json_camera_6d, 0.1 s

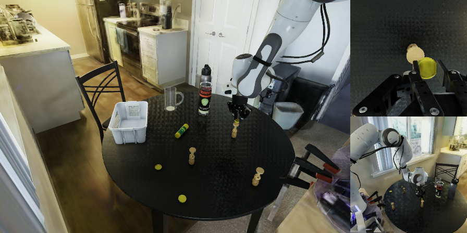R 335 13 1060, 13 79 60, 62 41 -67, 30. Camera 722, 1 -84 -55
{"arm": {"position": [0.335, 0.013, 1.060], "rotation": [0.776, -0.459, 0.433, 0.618, 0.413, -0.669], "gripper": 0.030}}

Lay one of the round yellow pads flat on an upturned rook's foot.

{"arm": {"position": [0.336, 0.020, 1.079], "rotation": [0.781, -0.474, 0.406, 0.610, 0.444, -0.656], "gripper": 0.000}}
